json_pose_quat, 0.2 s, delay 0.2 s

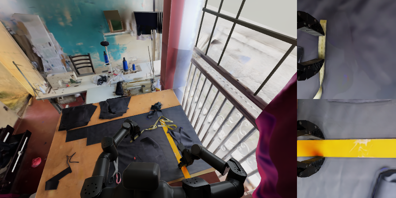R 283 -314 11, 0 0 -100, 29 -96 0, 47. L 565 115 11, 0 -1 -100, 70 -71 1, 61. Camera -73 -50 1246, 69 2 -72, -1 -100 -3
{"right": {"position": [0.283, -0.314, 0.011], "rotation": [0.001, 0.989, 0.149, 0.001], "gripper": 0.047}, "left": {"position": [0.565, 0.115, 0.011], "rotation": [0.004, 0.926, 0.378, 0.000], "gripper": 0.061}}

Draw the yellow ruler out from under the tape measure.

{"right": {"position": [0.257, -0.322, 0.011], "rotation": [0.000, 0.989, 0.150, 0.001], "gripper": 0.002}, "left": {"position": [0.563, 0.116, 0.009], "rotation": [0.001, 0.926, 0.378, -0.001], "gripper": 0.060}}
